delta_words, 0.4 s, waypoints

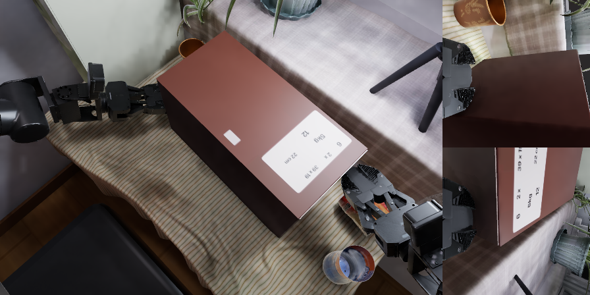R 259 599 214, -28 41 87, 88 -24 40, 0. L -121 697 456, 92 28 27, 26 6 -96, 0. Camera 768, 0 91 41, 100 0 0

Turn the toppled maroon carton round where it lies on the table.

R left 10 up 1 away 7 ccw 1 L right 6 near 32 tipnear 1 cw 1
